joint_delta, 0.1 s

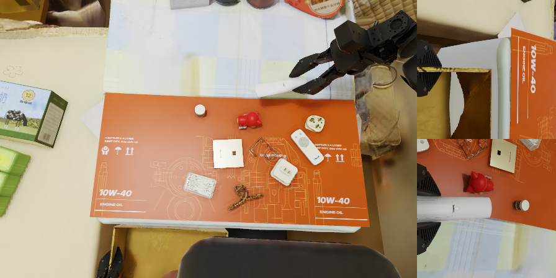R joints -63 -57 72 -86 -25 9 73, 482 -181 105, -10 56 -82, 98 19 1, 37. L joints 84 21 2 -105 18 -31 4, 10 308 -62, 71 -3 -70, -2 -100 1, 4. Camera 155 46 776, 24 1 -97, 3 -100 0

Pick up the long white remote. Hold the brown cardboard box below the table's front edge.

R503532510493509520483463 L497492489495487503507496
